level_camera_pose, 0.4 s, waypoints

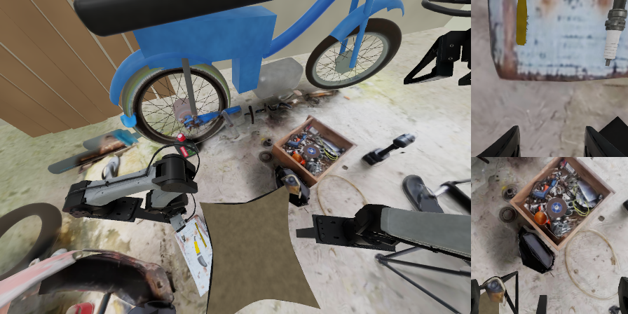R 403 186 276, 6 88 48, 99 0 -12, 98. L -331 794 96, 10 98 -14, -77 -1 -63, 46. Camera 937, -4 87 49, 100 5 0
R601547319506588548599500488098 L417698274510598486423499437046

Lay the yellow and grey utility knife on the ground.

R601546319 L430702251508599485413499451045
